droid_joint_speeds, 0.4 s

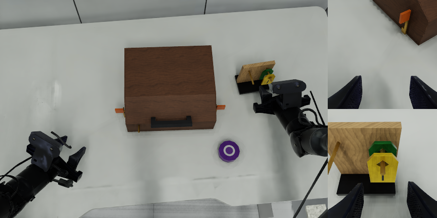R joints -9 109 -33 -22 -40 7, 411 -336 61, 83 8 -55, 10 -100 0, 45. L joints -7 83 -13 41 -31 -20, 274 193 95, 66 -44 -62, -56 -83 -1, 49. Camera 23 -17 946, 37 -2 -93, -7 -100 0

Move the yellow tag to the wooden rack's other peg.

[0.04, 0.05, -0.09, -0.02, 0.05, 0.04, 0.56, 0.00, 0.00, 0.00, 0.00, 0.00, 0.00, 0.50]
